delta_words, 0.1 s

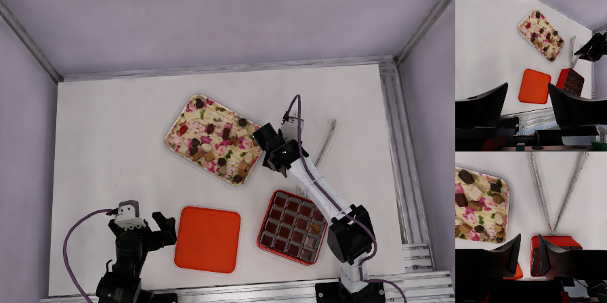R 163 1345 370, 18 90 39, 95 -6 -30, 42. L -189 1230 171, 14 57 81, 93 -36 9, 96. Camera 1455, 0 96 29, 100 0 0

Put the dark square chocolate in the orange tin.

R left 38 down 3 away 84 tipaway 7 ccw 2 open 1 L right 0
